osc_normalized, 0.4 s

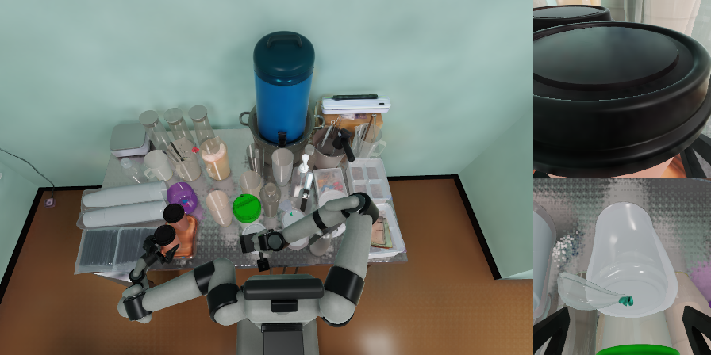R 259 75 192, 35 6 -93, -19 98 -1, 89. L 298 463 110, 75 -64 -17, -65 -76 0, 89. Camera -102 27 1353, 49 0 -87, -3 -100 -2

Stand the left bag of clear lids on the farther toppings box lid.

[0.000, 0.000, 0.001, 0.000, 0.000, 0.000, -1.00, -0.007, -0.001, -0.004, 0.002, -0.004, 0.001, -0.99]
